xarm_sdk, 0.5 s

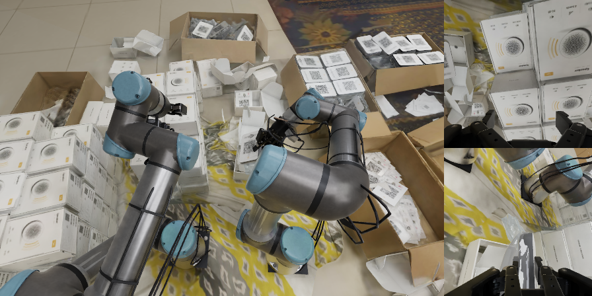R 377 -79 207, -36 63 -69, 2 75 67, 26. L 371 260 434, 50 -1 -86, 1 100 -1, 87. Camera -163 41 1074, 53 3 -85, 5 -100 -1
right.set_servo_cartesian([376.5, -78.7, 206.8, 136.0, -16.5, -166.2])
right.set_gripper_position(251)
left.set_servo_cartesian([371.1, 260.2, 434.3, -179.3, 30.3, 180.0])
left.set_gripper_position(848)

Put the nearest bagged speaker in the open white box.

right.set_servo_cartesian([376.2, -73.8, 199.6, 135.7, -16.7, -166.3])
right.set_gripper_position(0)
